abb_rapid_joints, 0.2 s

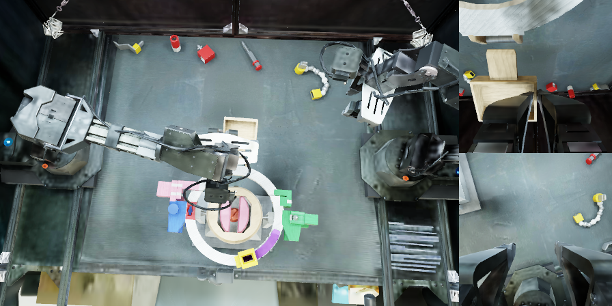R joints -21 -37 22 2 85 -3, 67 -253 301, 9 31 -95, 96 -28 0, 43. L joints -14 22 -24 29 99 81, 8 16 239, 51 1 -86, 4 100 3, 3. Camera -254 -10 1008, 27 1 -96, 4 -100 0
T_ROB_R: MoveAbsJ [-20.6,-37.0,22.0,2.4,85.1,-2.9], vmax, fine, tool0;
T_ROB_R: g_MoveTo 43.1;
T_ROB_L: MoveAbsJ [-13.7,22.0,-24.5,29.4,99.2,81.4], vmax, fine, tool0;
T_ROB_L: g_MoveTo 3.1;

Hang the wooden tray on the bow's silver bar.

T_ROB_L: MoveAbsJ [-14.4,21.8,-24.0,29.7,98.7,79.8], vmax, fine, tool0;
T_ROB_L: g_MoveTo 0.0;
